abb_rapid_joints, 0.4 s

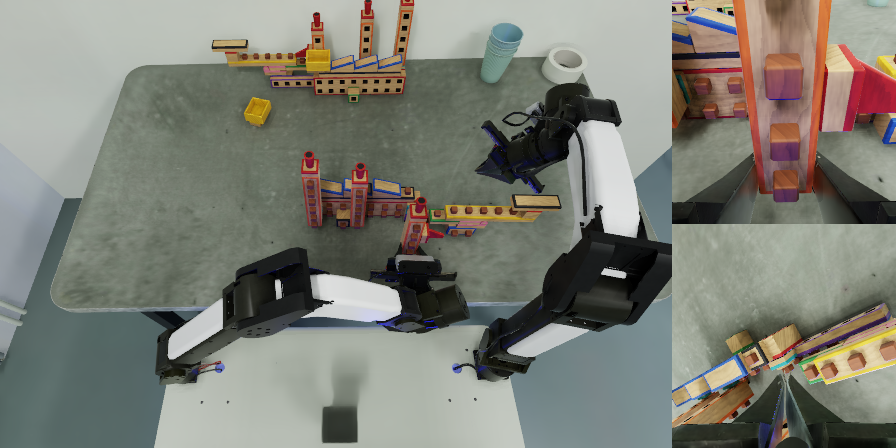R joints -12 89 83 -69 -31 28, 337 -287 191, 30 44 -84, -50 -68 -54, 0. L joints -82 133 89 -15 -70 -56, 231 -156 57, 94 -4 -33, -5 -100 -2, 32. Camera -125 -9 823, 48 1 -88, -1 -100 -1
T_ROB_R: MoveAbsJ [-12.1,88.5,83.4,-69.2,-30.7,27.5], vmax, fine, tool0;
T_ROB_R: g_MoveTo 0.0;
T_ROB_L: MoveAbsJ [-82.0,133.4,89.0,-15.0,-69.5,-56.1], vmax, fine, tool0;
T_ROB_L: g_MoveTo 31.5;

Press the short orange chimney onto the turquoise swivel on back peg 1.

T_ROB_R: MoveAbsJ [-9.1,96.8,89.5,-73.6,-34.5,13.9], vmax, fine, tool0;
T_ROB_L: MoveAbsJ [-79.8,139.4,92.6,-1.1,-72.5,-46.0], vmax, fine, tool0;
T_ROB_L: g_MoveTo 0.0;
